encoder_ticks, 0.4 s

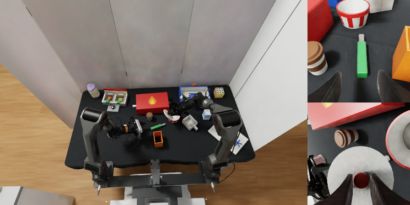R joints 10 102 -58 55 51 -17, 320 -104 133, 6 68 -73, -14 -72 -68, 17. L joints -18 115 -26 53 -58 -3, 260 63 66, 31 -82 -49, -94 -34 -2, 42. Camera -199 -4 1042, 55 1 -83, -3 -100 -3
2164,3212,1383,2669,2631,1860,17,1839,3360,1756,2656,1387,2018,42

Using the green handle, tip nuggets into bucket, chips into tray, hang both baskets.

2201,3077,1521,2465,2496,1909,0,1839,3372,1762,2655,1401,2021,42
